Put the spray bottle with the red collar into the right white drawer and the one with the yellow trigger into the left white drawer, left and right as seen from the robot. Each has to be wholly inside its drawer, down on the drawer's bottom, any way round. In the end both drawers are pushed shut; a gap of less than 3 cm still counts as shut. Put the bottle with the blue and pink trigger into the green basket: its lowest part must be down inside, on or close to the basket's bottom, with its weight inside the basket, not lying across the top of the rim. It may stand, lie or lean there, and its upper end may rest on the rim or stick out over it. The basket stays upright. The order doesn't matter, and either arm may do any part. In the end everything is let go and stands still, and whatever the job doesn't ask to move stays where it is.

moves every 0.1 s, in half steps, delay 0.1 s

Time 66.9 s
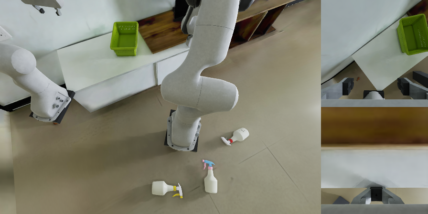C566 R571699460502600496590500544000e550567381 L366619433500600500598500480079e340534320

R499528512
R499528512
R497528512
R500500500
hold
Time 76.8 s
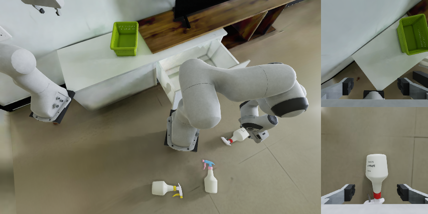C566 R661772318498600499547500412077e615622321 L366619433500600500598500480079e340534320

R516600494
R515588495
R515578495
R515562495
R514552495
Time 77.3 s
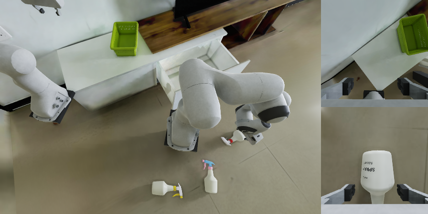C566 R661784318498600500547500412077e612634321 L366619433500600500598500480079e340534320

R511538496
R509526496
R506520501
R503518505
R497518512
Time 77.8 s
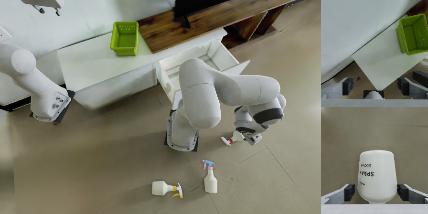C566 R662788318499600500547500412077e610639321 L366619433500600500598500480079e340534320

R493520519
R488520526
R484522531
R479522536
R476522540
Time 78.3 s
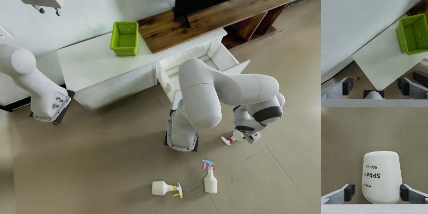C566 R661788322499600500547500412077e610640323 L366619433500600500598500480079e340534320

R469522544
R464522547
R460522546
R458522546
R459520542
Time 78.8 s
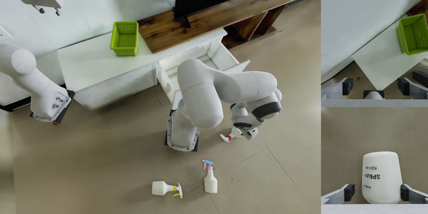C566 R659789329500600499548499412077e609639327 L366619433500600500598500480079e340534320

R460520540
R461518534
R462518532
R466520521
R472520512
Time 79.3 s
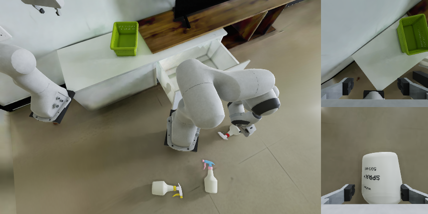C566 R657789333501600499548499413078e608639331 L366619433500600500598500480079e340534320

R475520509
R476520507
R476520507
R476520507
R476520507
R476520507
R476520507
R476520507
R476520507
R476520507
R476520507
R476520507
R476520507
R476520507
R476520507
R476520507
R476520507
R476520507
R476520507
R476520507
R476520507
R476520507
R476520507
R476520507
R476520507
R476520507
R476520507
R476520507
R476520507
R476520507
R476520507
R476520507
R476520507
R476520507
R476520507
R476520507
R476520507
R476520507
R476520507
R476520507
R476520507504500501460
R476520507504500501460
R476520507504500501460
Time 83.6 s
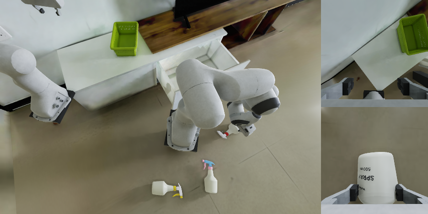C566 R657789334500600499548499413051e608639331 L366619433500600500598500480079e340534320

R476520507504500501460
R476520507504500501460
R476520507504500501460
R476520507
R476520507
R476520507
R476520507
R476520507
R476520507
R476520507
R476520507
R477512503
R480504497
R466504496
